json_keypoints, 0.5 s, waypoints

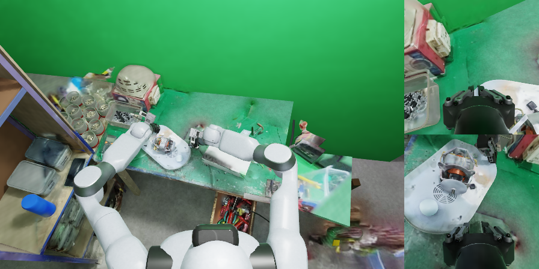R 643 71 16, 34 41 -85, 94 -19 28, 30. L 749 255 31, 59 -13 -79, -45 -87 -19, 9. Camera 3 36 1282, 48 -3 -88, -3 -100 1
{"right": {"points": [602.3, 22.3, 117.4, 619.4, 76.0, 8.5, 666.4, 66.3, 22.6]}, "left": {"points": [677.3, 270.3, 126.2, 742.0, 241.7, 28.2, 755.3, 267.4, 33.9]}}

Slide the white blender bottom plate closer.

{"right": {"points": [586.2, 23.0, 119.8, 603.6, 77.1, 11.3, 650.3, 67.2, 25.3]}, "left": {"points": [632.0, 282.1, 117.4, 690.3, 253.4, 15.4, 707.6, 276.8, 23.1]}}
